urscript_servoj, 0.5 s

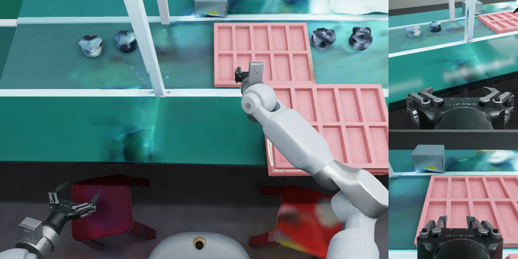R joints -15 62 -32 74 80 -27 42, 752 -169 117, 79 0 -62, -1 -100 0, 40. L joints 129 -70 -74 -135 -27 30 30, 298 353 152, 77 -19 -60, -26 -96 -3, 102. Camera 157 -12 1016, 36 3 -93, 2 -100 -3
servoj([-0.2699, 1.0792, -0.5643, 1.2864, 1.3953, -0.4751, 0.7390]) # right
rq_move(155) # right
servoj([2.2587, -1.2277, -1.2877, -2.3554, -0.4690, 0.5265, 0.5192]) # left
rq_move(0) # left

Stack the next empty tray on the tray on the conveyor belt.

servoj([-0.3397, 0.8677, -0.5744, 1.5798, 1.4851, -0.4400, 0.8250]) # right
